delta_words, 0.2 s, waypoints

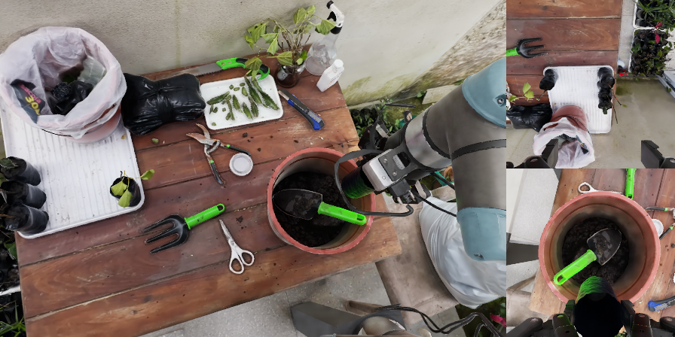R 289 580 162, 1 100 0, -50 0 87, 53. L -325 452 7, -11 87 48, -97 2 -25, 88. Camera 885, 12 95 28, 99 -13 0

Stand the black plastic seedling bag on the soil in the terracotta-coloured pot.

R down 20 tipaway 0 close 40 L open 1
